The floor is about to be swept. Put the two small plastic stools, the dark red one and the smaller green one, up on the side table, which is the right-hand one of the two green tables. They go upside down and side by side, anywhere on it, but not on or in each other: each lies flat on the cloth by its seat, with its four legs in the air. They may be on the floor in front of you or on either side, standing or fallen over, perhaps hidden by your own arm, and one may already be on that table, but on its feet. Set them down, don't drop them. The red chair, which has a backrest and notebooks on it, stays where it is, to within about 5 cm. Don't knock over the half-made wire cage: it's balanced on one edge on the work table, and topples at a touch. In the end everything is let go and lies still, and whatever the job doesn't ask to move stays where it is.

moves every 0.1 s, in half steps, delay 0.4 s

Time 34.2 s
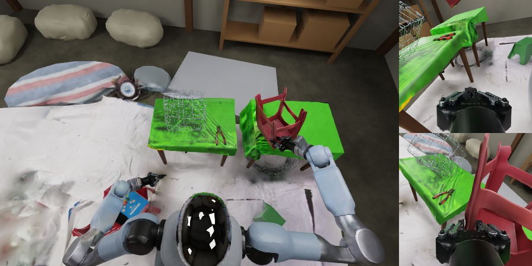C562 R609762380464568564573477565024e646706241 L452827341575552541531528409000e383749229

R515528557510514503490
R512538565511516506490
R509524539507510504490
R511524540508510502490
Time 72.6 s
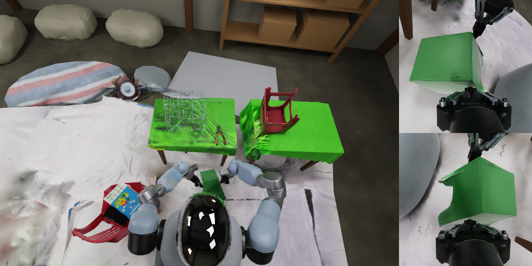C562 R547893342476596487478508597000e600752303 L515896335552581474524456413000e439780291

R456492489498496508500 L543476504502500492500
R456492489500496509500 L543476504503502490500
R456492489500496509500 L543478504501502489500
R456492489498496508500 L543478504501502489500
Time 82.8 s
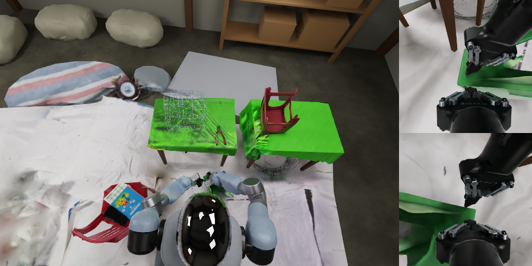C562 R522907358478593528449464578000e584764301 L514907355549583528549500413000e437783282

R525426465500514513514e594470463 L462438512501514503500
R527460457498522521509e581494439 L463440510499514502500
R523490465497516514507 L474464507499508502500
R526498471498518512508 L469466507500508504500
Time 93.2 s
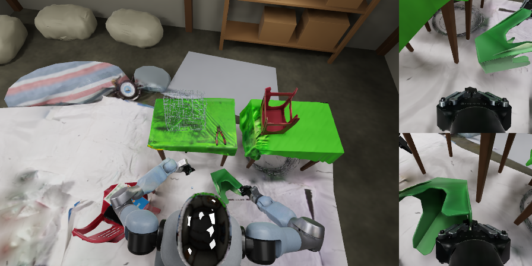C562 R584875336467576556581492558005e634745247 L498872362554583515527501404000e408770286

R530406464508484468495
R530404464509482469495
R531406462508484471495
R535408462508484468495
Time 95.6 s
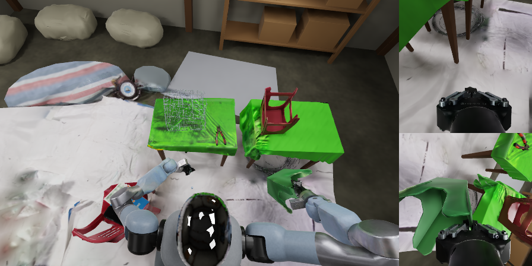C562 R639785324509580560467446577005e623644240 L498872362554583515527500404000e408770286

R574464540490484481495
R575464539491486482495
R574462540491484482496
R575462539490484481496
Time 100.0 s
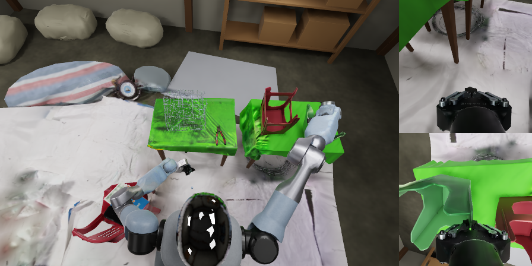C562 R677770406526589537404524510005e603674313 L498872362554583515527500404000e408770286

R501496503
hold
hold
hold
R502506501498500499496
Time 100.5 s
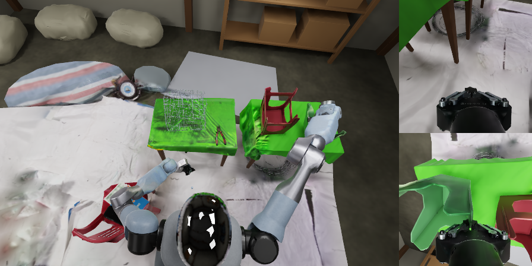C562 R678769407527589538404525510005e603674313 L498872362554583515527500404000e408770286

R504512502
R503516504497500496496
R501516503496500495496
R498512504
R498512504
R502514501
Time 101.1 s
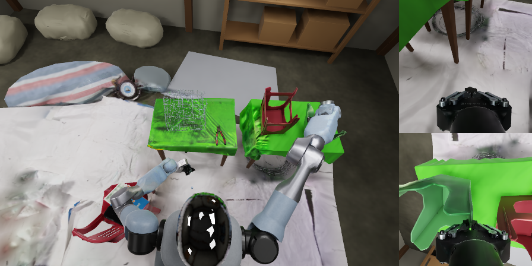C562 R679771407528589537404527509005e603676314 L498872362554583515527500404000e408770286

R502516501498500499496e490514511
R502516501e487516511
R502512501
R502512501
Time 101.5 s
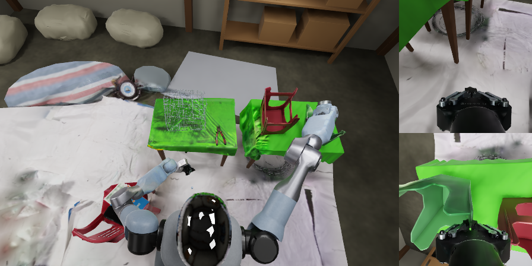C562 R678774408529589535404528509005e602678315 L498872362554583515527500404000e408770286

R500514500
R500516500
R499514497
R499514497
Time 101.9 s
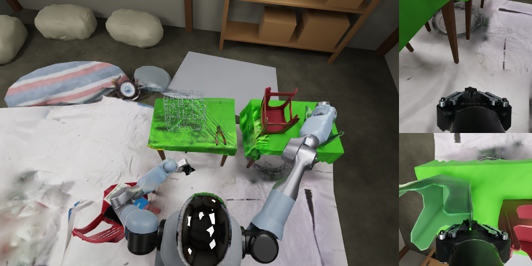C562 R678776408530589535405529508005e601680317 L498872362554583515527500404000e408770286

R501516498
R501520498
R501514498
R503510499e492508507
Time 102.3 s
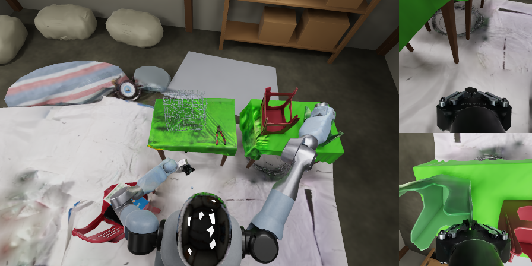C562 R678778408530589535405529508005e601682317 L498872362554583515527500404000e408770286

R502514501e492510507
R502518496
R501512498
R498512499
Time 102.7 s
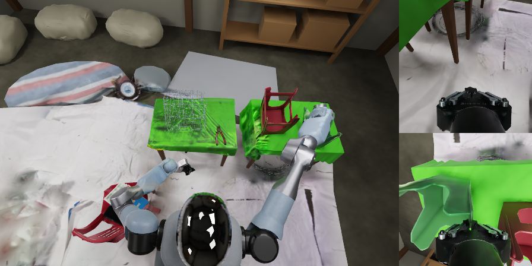C562 R678780409529589535404528509005e601683317 L498872362554583515527500404000e408770286

R498516499
R498520499
R497520496
R497522494
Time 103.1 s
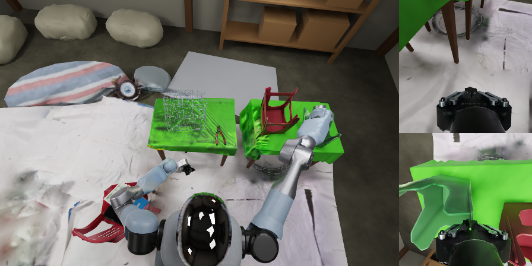C562 R679782408530589535405529508005e600685318 L498872362554583515527500404000e408770286

R500500500500500500496
R500500500
hold
R499504497
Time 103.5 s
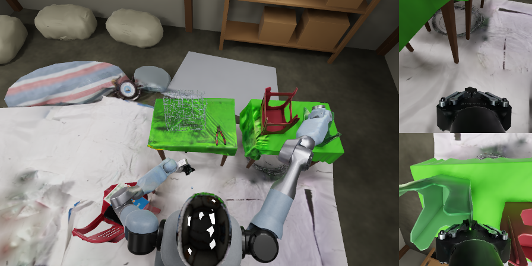C562 R679783410531588536405530508005e601686318 L498872362554583515527500404000e408770286

R499504497
R499504497
R499504497500500500540
R499502497500500500540
R499504497499500502532
R498502499500500500512
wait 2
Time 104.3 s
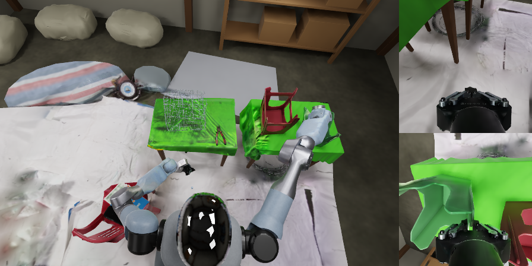C562 R679783410531588536405530508031e601686318 L498872362554583515527500404000e408770286

hold
hold
R491474491
R482448479
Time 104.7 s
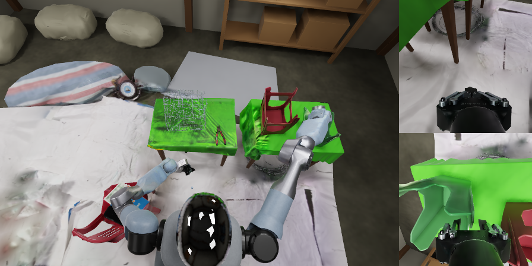C562 R679783409531588536405530508043e600684318 L498872362554583515527500404000e408770286

R480432474
R478440468
R480446460
R482446457
R481446454
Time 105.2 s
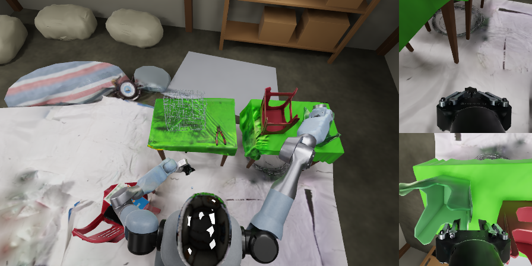C562 R676774407531588537405530508043e597675317 L498872362554583515527500404000e408770286

R481448454
R481448454
R482448452
R489470469
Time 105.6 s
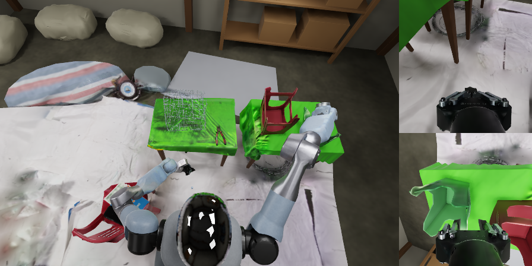C562 R672763400531588537405530508043e592660312 L498872362554583515527500404000e408770286

R495494488
R500506496
hold
hold
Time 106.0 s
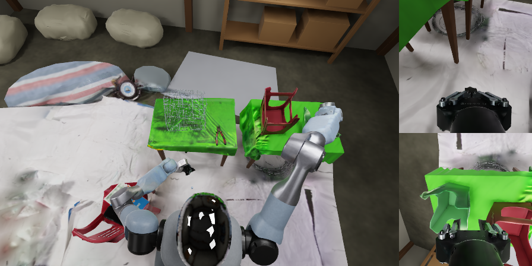C562 R668752392531588537405530508043e588650307 L498872362554583515527500404000e408770286

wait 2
L500500500500500500540
L500500500500500500540
L500500500500500500536
L500500500500500500517
L500500500500500500506
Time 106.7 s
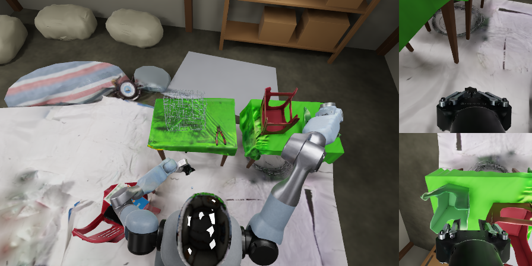C562 R668753392531588536405530508043e588649306 L498872362554583515527500404008e408770286

hold
hold
hold
hold
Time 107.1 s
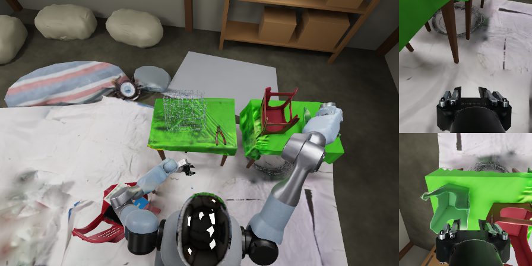C562 R668753392531588536405530508043e588649306 L498872362554583515527500404044e408770286

hold
hold
hold
hold
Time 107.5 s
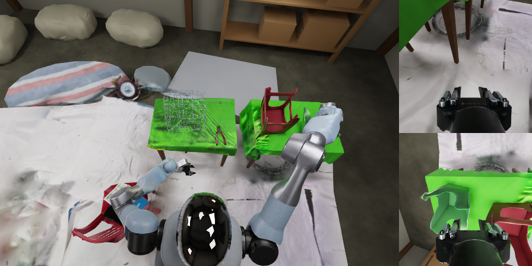C562 R668753392531588536405530508043e588649306 L498872362554583515527500404044e408770286

hold
hold
hold
hold
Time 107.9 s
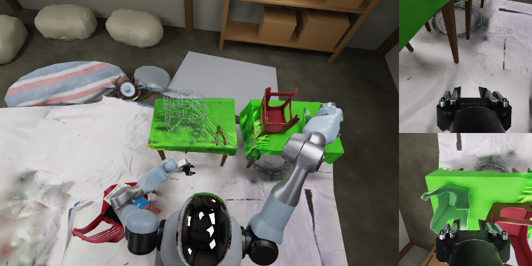C562 R668753392531588536405530508043e588649306 L498872362554583515527500404044e408770286

hold
hold
hold
hold
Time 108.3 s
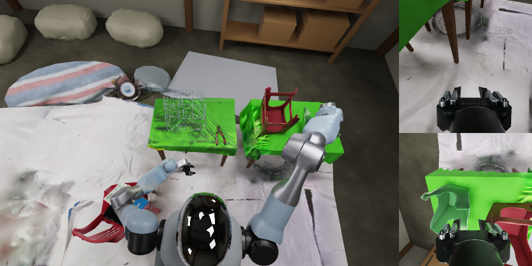C562 R668753392531588536405530508043e588649306 L498872362554583515527500404044e408770286

done
